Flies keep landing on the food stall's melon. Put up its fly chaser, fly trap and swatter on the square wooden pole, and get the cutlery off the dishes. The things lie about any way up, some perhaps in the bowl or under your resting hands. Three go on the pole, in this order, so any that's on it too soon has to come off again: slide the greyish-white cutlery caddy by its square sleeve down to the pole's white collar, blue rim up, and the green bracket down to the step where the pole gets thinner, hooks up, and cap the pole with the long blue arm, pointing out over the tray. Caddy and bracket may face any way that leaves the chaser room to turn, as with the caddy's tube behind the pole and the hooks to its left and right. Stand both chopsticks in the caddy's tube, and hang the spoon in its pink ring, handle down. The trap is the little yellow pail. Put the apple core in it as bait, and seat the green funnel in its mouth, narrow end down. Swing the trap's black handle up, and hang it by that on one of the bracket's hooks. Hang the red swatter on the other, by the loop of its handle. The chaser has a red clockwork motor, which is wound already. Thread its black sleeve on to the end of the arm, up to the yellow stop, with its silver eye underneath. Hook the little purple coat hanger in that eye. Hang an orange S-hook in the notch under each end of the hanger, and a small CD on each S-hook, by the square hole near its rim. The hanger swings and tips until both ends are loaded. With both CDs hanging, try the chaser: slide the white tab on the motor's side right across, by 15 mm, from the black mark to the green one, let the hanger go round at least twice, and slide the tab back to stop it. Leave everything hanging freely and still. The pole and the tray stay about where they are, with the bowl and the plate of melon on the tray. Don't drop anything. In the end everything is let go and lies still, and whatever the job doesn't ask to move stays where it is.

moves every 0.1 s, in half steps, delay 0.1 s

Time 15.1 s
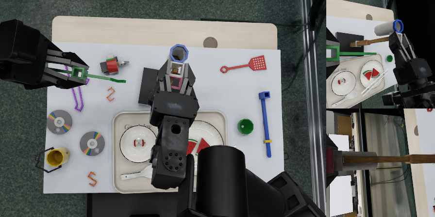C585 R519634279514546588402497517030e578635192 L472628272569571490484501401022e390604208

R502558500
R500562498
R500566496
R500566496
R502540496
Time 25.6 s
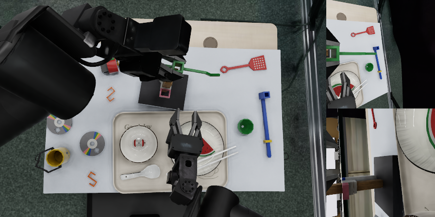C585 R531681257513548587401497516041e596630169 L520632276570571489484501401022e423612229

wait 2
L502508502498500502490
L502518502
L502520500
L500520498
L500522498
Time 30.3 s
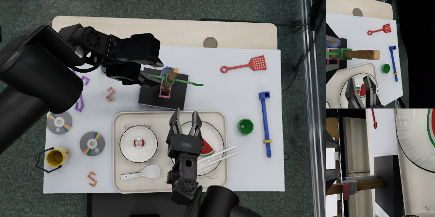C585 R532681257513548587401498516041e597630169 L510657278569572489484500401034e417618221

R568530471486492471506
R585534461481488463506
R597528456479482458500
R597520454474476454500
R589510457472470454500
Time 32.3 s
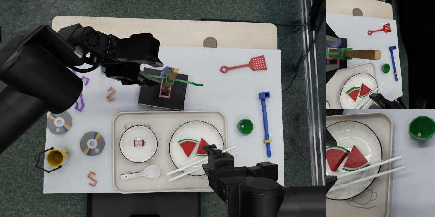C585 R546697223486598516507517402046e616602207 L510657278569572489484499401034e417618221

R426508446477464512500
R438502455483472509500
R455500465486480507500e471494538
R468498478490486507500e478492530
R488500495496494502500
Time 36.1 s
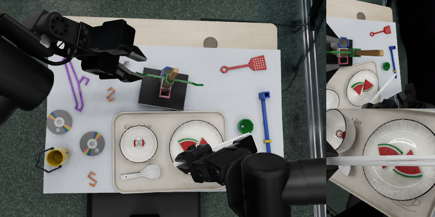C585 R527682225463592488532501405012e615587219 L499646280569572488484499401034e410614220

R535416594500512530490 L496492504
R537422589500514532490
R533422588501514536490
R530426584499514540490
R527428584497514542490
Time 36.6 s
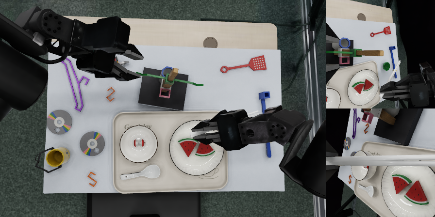C585 R534660246434575491522508403012e628576204 L498645280569572489484499401034e409613220

R518434581495516544490
R512438579496516546490
R502444574494516551490
R492448573494516553490
R479458568494516553490
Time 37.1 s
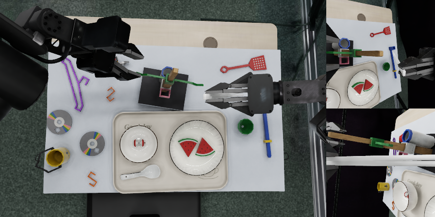C585 R535640266407537500504509400012e627578204 L498644280569572489484500401034e409613220

R469462567494516553490
R456468560492514555490
R448470558494514555490
R447482546493512545490
R451488536495510537490
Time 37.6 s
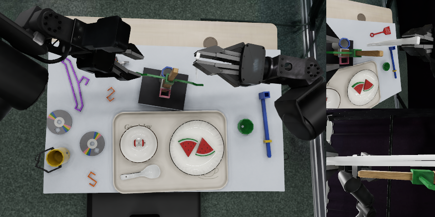C585 R526628284402488513487501401012e617592214 L498644280569572489484499401034e409613220

R464494525496506526490e457554511
R471498516497504518490e466542505
R489500511499504510490
R496502500
hold
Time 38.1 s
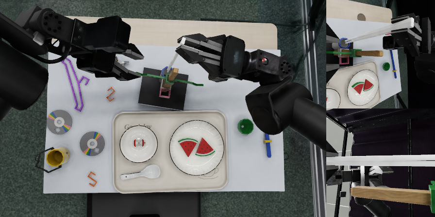C585 R519626289406471518482496402012e608603218 L498644280569572489484499401034e409613220

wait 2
R500516500
R500530498500500498490
R498538498
R498540498498500496490
R498550504492500499490
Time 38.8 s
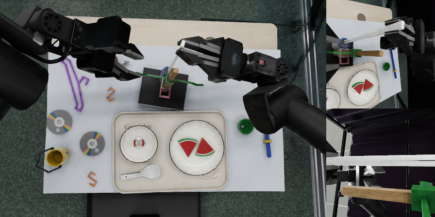C585 R519632289406472518482496402012e605606218 L498644280569572489484499401034e409613220

R501558510488498501490
R499558514488498501490
R499548514490500501490
R499540510492500503490
R498522504
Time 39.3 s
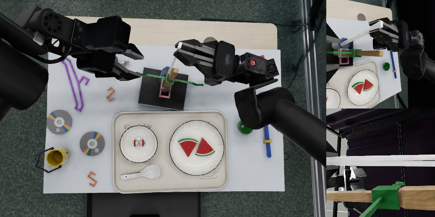C585 R520644292406473520483488402012e598612219 L498644280569572489484499401034e409613220

R498518504496500500490
R500520504
R498522502496498500490
R498518502
R498514504496500500490
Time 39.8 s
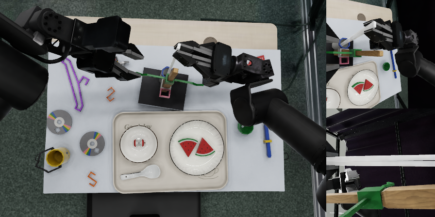C585 R520649293406472520484485402012e593615219 L498644280569572489484499401034e409613220

R496514502
R498516500
R498514498
R498508498
hold
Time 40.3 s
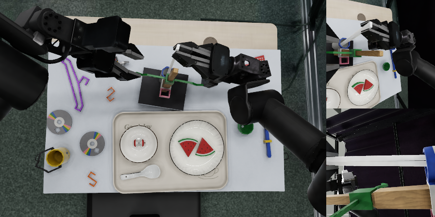C585 R520653293406473520484483403012e590617219 L498644280569572489484499401034e409613220

hold
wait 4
R500500500500500500514
R500500500500500500507
hold
hold
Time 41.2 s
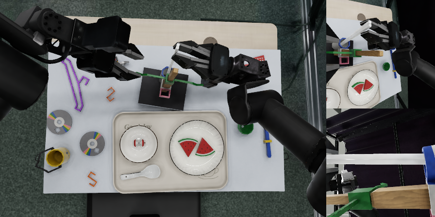C585 R520653293406473520484483403020e590617219 L498644280569572489484499401034e409613220

hold
hold
R518506497
R536510493
R530510496
R526508498
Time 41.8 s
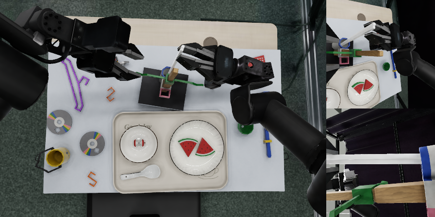C585 R523654292406472520485483403019e590617219 L498644280569572489484499401034e409613220

R526508494
R530510496
R524508496
R520504498
R518504499
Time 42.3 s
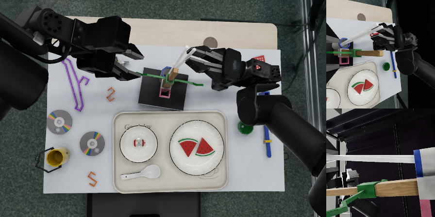C585 R528655291406472520485483403019e591618217 L498644280569572489484499401034e409613220

R518506499
R516506497
R516506497
R512504499
R506502502
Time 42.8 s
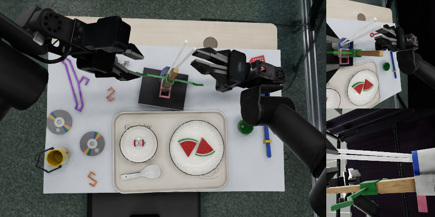C585 R532656290406472520485483403019e592618217 L498644280569572489484499401034e409613220

hold
hold
R513502489499500490500
R527502480499498482500
R539500463500494470519
R534496451501492460519
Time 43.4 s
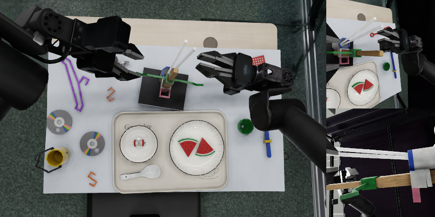C585 R536657287404482519484484403022e600613214 L498644280569572489484499401034e409613220

R526490442500492454512
R509486439500492452500
R487482437500490452500
R473482440500490452500
R458484443503490456500
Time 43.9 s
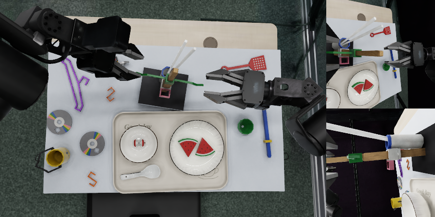C585 R538658272404526512484490402037e622590208 L498644280569572489484499401034e409613220

R450490446503492458500
R444500446501492458500
R440504446501490460500
R434516447501490460500
R430526447501490460500
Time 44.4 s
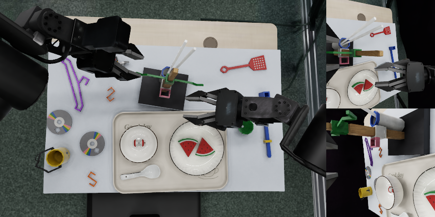C585 R527660259420560507487495401037e626579207 L498644280569572489484499401034e409613220

R427540443501490460500e440524579
R429552443501490458500e417538591
R429568441499490462500
R434580447499488462500
R446596450499492462500
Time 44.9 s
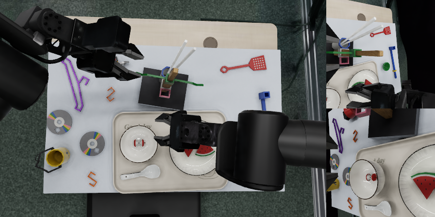C585 R509675245452588503493499400037e605587229 L498644280569572489484499401034e409613220

R450600454499492464500
R465594457498494470500
R475580466498496478500
R488560477499498484500
R493542485499498488500
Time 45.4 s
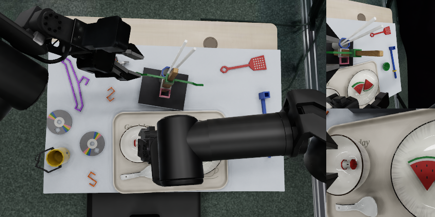C585 R500696236476597501497500400037e578601237 L498644280569572489484499401034e409613220

R497522492
R502508496
R504502500
hold
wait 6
R492530503500498502500
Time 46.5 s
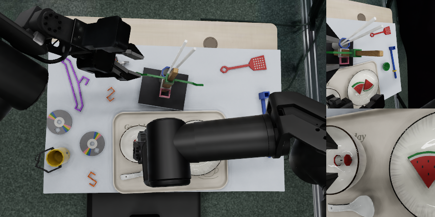C585 R499701234481598500498500400037e572604237 L498644280569572489484499401034e409613220

R486558503498498504500
R490550499
R494536498
R490532501
R494524496
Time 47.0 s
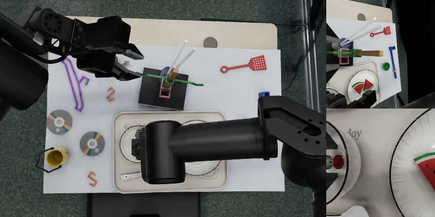C585 R497712234479598499499499400037e569607235 L498644280569572489484499401034e409613220

R496510498
R496502500500498502462
R496500500500498502462e502508494
R498500500500500500476e502508494
R498500498500502500478
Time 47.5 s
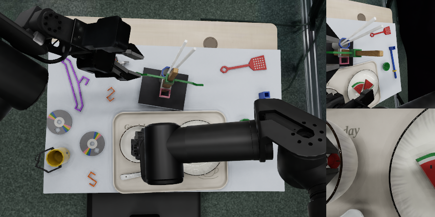C585 R497714234479598499500499400022e568609234 L498644280569572489484499401034e409613220

R498500500500500500478
R498500500500500500478
R498478500
R498454500
R494438506
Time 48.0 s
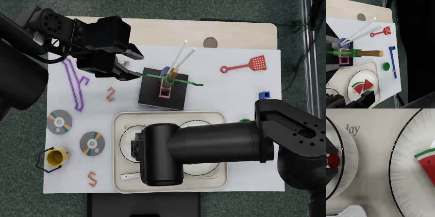C585 R497713233480598499500499400022e569609234 L498644280569572489484499401034e409613220

R495434508
R494432506
R495432508
R495460508
R495486508
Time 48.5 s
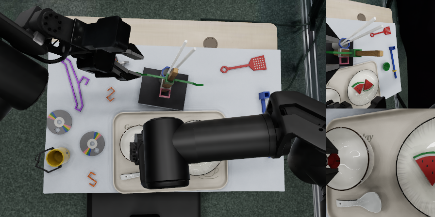C585 R497696233480598499500499400022e572604237 L498644280569572489484499401034e409613220

hold
hold
hold
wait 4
L491510485500494500500
L480520471500486500500
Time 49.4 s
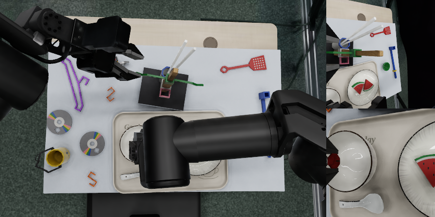C585 R496695234479598499499499400022e573603237 L498644280569572490485500401034e408613219

L464534447496478500482
L457542431496472500482
L452550419494468500488
L451550415494468500500
L449550416494468500500
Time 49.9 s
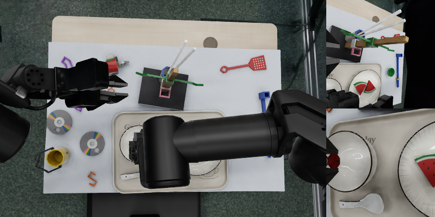C585 R496695234479598499499499400022e573604237 L489654266569572506510498400017e398617200

L450550418494468498500
R498500500494510500490 L450550420492470499500
R496498500488522501490 L452548419492470501500
R496500500480536504490 L454546421494470500500
R494500500476544504490 L454546421494470500500
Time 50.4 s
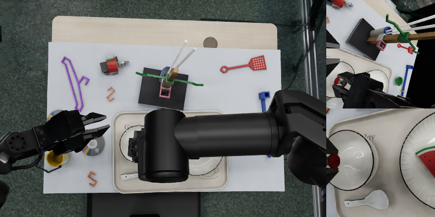C585 R496695234478597496489493401022e573605236 L476665247566572523538495408016e390615171

R492502503472552504490 L459540431494474500500
R490500501470554504490 L467534440494480498500
R492502503470556504490 L475524458496486500500
R490502503470556504490 L481520467496488500500
R492504503470556504490 L491508485498494500500
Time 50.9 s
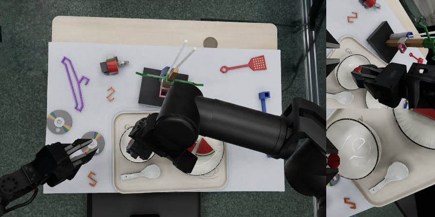C585 R493694234469594483446468422022e577612230 L468673234560573533555492417016e390609150

R492502503470556504490 L498504494
R494502500468558502490
R492502501468556502490
R492504501468556504490
R492502501470556504490
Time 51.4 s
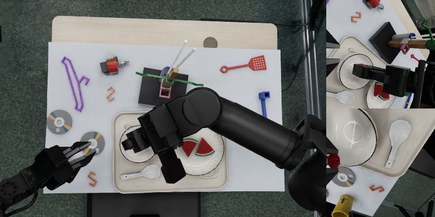C585 R490693235455586477419450470022e583618221 L467674233560573533556491418016e391608148

R492502499470556502490
R488500497468554504490
R488500495468554504490
R490500497470556504490
R486498495470554504490
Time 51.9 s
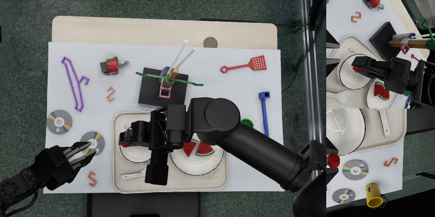C585 R487692236441579482420447528022e588625209 L467674233560573533556491418016e391608148

R486498495468552504490
R484496495470552504490
R486498497470554504490
R480496496470554506490
R474492498470552506490
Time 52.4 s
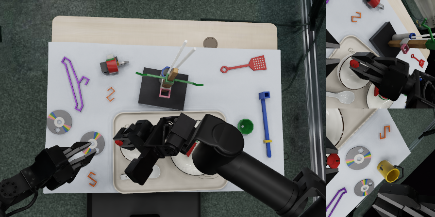C585 R483691237432573494449459575022e589631194 L467674233560573533556491418016e391608148

R472490496474544506490
R474492500480536506490
R474492500486524503490
R476492502490516503490
R484494501496508502490
